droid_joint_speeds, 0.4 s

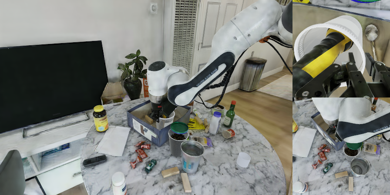R joints -9 47 24 -90 -51 134 40, 714 82 126, 17 -27 -95, -2 96 -28, 23. Camera 267 607 601, 65 -62 -45, -70 -71 -2

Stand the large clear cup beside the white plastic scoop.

[0.01, 0.00, -0.01, 0.00, 0.01, 0.01, 0.00, 0.74]
